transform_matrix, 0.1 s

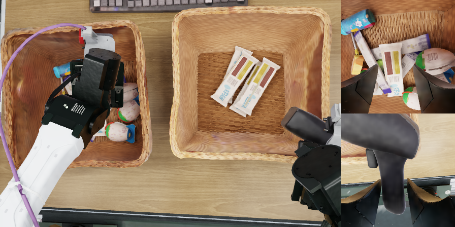R 205 -192 236, 40 -3 -92, -7 -100 0, 40. L 365 244 79, 45 24 -86, 2 -96 -27, 56. Camera 286 -11 855, 3 11 -99, 2 -99 -11
right matrix: 0.914 -0.075 0.398 0.205 -0.070 -0.997 -0.025 -0.192 0.398 -0.005 -0.917 0.236; gripper: 0.040
left matrix: 0.892 0.017 0.451 0.365 -0.105 -0.964 0.244 0.244 0.439 -0.265 -0.859 0.079; gripper: 0.056

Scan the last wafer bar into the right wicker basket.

right matrix: 0.915 -0.075 0.397 0.206 -0.070 -0.997 -0.026 -0.191 0.398 -0.004 -0.917 0.236; gripper: 0.000
left matrix: 0.906 0.034 0.422 0.361 -0.090 -0.959 0.269 0.252 0.413 -0.282 -0.866 0.064; gripper: 0.057
